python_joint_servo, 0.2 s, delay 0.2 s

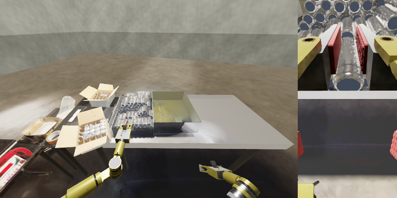R joints -122 75 -118 123 -21 -61 -143, 373 -419 -79, 54 0 -84, -1 -100 0, 83. L joints -89 -94 141 -77 89 50 -94, 631 174 114, 99 -1 -17, -1 -100 -1, 17. Torso joints 264. Base. Camera 57 0 760, 81 0 -58, 0 -100 0
right.servo_j([-2.129, 1.301, -2.055, 2.154, -0.374, -1.070, -2.498])
right.gripper.move(0.083)
left.servo_j([-1.561, -1.649, 2.465, -1.348, 1.548, 0.881, -1.643])
left.gripper.move(0.017)
torso.move(0.264)
base.move(0.000, 0.000, 0.000)

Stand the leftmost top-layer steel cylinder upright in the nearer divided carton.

left.servo_j([-1.532, -1.643, 2.478, -1.380, 1.552, 0.896, -1.632])
left.gripper.move(0.054)
base.move(0.000, 0.000, 0.001)
